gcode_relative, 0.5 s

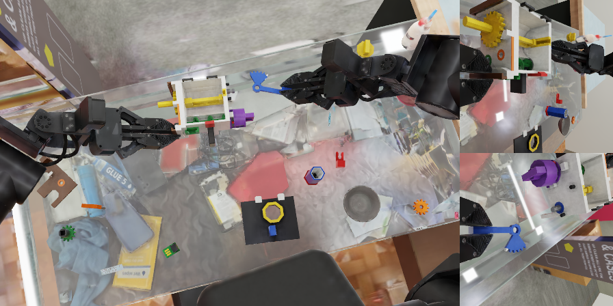R 459 -177 23, 30 65 -70, 91 -42 -1, 10. L 411 84 63, -12 -86 -50, -99 14 0, 7. Camera 167 23 961, 20 -5 -98, -24 -97 0

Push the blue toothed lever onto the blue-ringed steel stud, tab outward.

T1 G91 G1 X16.1 Y-34.9 Z58.3 A-7.7 B-9.2 C3.0 S0.0
T2 G91 G1 X0.0 Y0.0 Z0.0 A0.0 B0.0 C0.0 S0.0
